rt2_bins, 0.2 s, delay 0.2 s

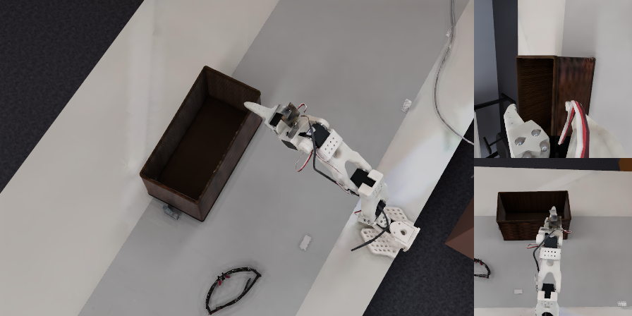R 304 -13 193, 67 -5 -74, -74 -8 -67, 59. Camera 107 391 1437, 15 -24 -96, -85 -53 0

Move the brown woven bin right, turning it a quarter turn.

0 128 128 128 128 130 128 121
